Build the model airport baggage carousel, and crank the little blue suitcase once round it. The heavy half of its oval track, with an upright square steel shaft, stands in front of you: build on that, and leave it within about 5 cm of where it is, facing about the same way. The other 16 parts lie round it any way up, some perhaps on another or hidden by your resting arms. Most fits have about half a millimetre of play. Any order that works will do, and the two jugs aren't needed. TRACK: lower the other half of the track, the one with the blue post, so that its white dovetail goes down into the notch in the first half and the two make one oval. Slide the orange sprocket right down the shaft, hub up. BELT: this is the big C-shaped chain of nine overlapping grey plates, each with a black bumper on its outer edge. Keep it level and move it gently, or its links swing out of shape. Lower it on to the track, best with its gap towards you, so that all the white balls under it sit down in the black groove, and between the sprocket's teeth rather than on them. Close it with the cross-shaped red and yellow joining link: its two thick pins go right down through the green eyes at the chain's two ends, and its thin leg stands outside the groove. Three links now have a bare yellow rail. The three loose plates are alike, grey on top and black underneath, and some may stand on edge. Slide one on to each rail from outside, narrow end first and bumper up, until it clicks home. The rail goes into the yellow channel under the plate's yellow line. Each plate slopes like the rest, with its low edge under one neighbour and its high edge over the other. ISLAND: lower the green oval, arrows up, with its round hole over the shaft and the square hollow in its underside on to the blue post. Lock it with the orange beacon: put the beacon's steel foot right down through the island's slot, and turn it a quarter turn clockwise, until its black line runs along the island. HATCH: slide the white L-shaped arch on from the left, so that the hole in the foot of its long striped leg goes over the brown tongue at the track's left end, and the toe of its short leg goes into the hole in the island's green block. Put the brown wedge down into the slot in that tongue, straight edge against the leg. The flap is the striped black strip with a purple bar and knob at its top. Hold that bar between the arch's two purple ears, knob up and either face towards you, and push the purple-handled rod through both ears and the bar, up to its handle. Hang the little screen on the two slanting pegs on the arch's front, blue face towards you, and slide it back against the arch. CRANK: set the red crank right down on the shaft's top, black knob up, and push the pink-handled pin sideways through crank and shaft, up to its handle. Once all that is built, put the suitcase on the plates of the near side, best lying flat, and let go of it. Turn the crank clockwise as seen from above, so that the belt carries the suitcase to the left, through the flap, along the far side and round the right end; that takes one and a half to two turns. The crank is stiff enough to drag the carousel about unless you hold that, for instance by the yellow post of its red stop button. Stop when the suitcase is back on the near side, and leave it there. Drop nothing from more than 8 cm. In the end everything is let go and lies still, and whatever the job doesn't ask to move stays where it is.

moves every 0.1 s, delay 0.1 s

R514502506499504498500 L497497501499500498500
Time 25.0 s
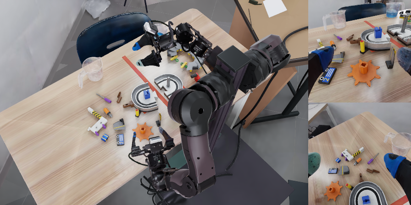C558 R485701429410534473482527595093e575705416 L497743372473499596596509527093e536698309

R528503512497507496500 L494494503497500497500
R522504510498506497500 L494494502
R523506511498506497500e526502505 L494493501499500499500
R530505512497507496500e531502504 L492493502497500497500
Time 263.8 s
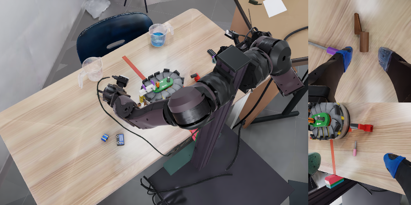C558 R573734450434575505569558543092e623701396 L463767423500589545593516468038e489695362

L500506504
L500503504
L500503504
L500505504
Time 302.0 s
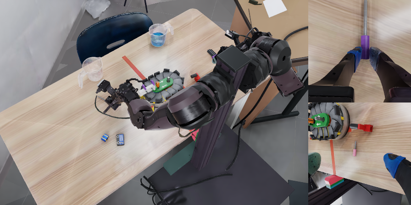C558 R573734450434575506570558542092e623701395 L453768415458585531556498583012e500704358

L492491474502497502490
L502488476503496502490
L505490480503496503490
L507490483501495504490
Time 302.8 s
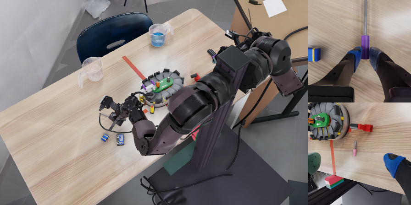C558 R573734450434575506570558542092e623701395 L460766397455586522544500590012e505708340

L505496507503499504490
L501495509502499504490
L499494509502500505490e513506507
L498494510503500505490e516507508
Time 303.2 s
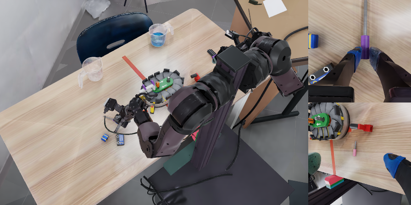C558 R573734450434575506570558542092e623701395 L464768396454586520543502590012e509710339

L501496509504498503490
L500495509503499504490
L497493509502500504490
L495493508502500504490e508503506
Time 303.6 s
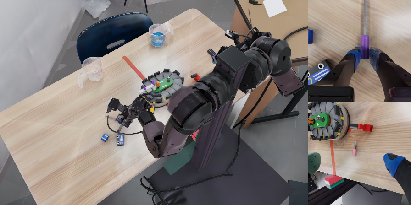C558 R573734450434575506570558542092e623701395 L466769397453586520541501591012e513712341

L494492508503501504490e507502506
L495493508503500503490
L494492508503500503490
L494492508503500503490
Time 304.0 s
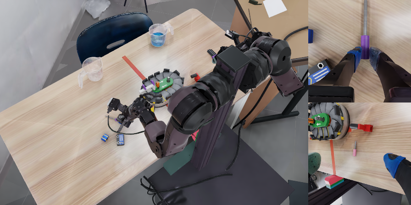C558 R573734450434575506570558542092e623701395 L466769397453586520541501591012e515712341

L494493507502500503490
L495495505502501503490
L496496504
L499498501
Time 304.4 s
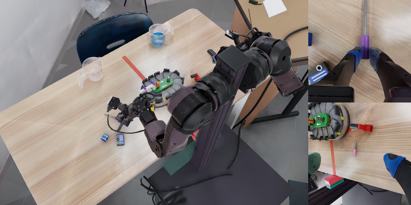C558 R573734450434575506570558542092e623701395 L465768398452585522541500591012e515712342

hold
hold
hold
hold
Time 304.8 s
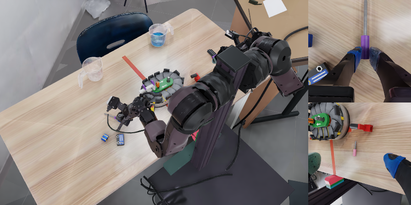C558 R573734450434575506570558542092e623701395 L465768398451584522542500591012e515712342

L500503500
L500506500
L500508499
L501509500e509502508
L500505501e508502507
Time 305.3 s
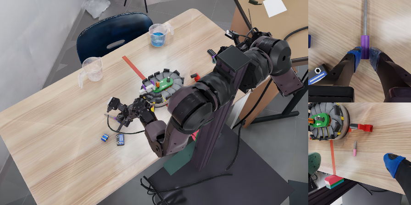C558 R573734450434575506570558542092e623701395 L465770398451584523543501590012e516712343

L502503500
L502502499
L501502499
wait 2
L502502499
L502502499
hold
L501501500500500500514
L501501500500500500512
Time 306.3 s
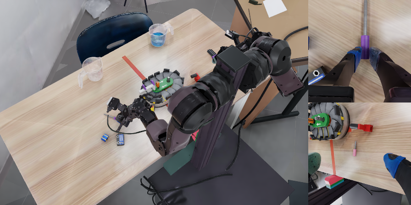C558 R573734450434575506570558542092e623701395 L465770399450584523542500591018e517713344

L500500500500500500508
hold
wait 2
L504492498
L509484496
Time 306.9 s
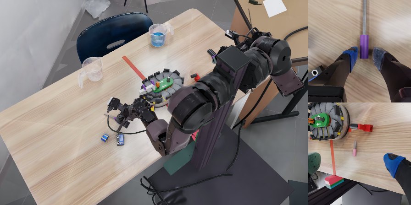C558 R573734450434575506570558542092e623701395 L466770398452585522541499591022e518713343

L511473495
L511467494
L505478497e512501495
L500492499e512502502
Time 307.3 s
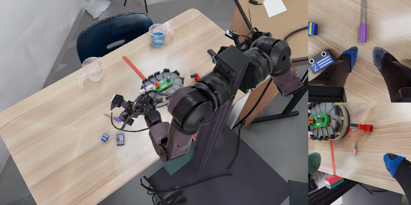C558 R573734450434575506570558542092e623701395 L469759397451584523543500590022e519713339

hold
hold
L499498501
L499498502
